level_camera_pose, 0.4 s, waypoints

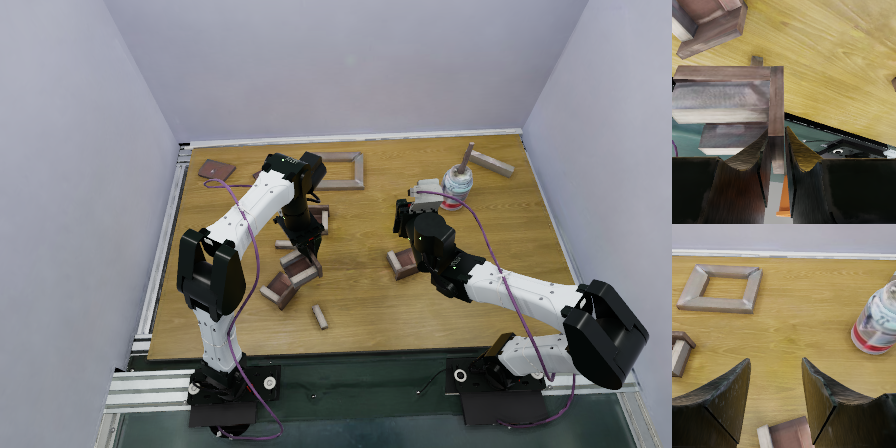R 150 758 523, -11 15 98, 99 1 11, 41. L -80 813 425, 4 99 -11, 85 2 52, 9. Camera 970, -2 85 53, 100 2 0
R537689381489515598599501511041 L480703356504599489585502552009

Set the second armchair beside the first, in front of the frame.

R529692373495516599600499505040 L479702359507599491573501569004
